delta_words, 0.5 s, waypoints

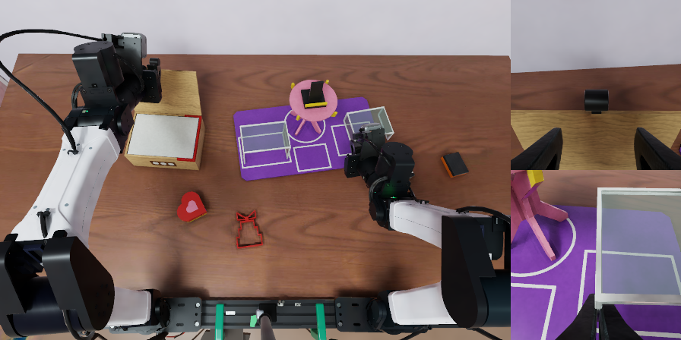R 261 709 337, -13 51 85, 98 -3 17, 3. L -230 542 433, 7 52 85, 100 1 -8, 45. Camera 793, 1 94 35, 100 -1 0

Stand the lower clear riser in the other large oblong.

R left 9 down 32 away 8 cw 1 tipleft 2 close 3 L tipaway 0 open 1
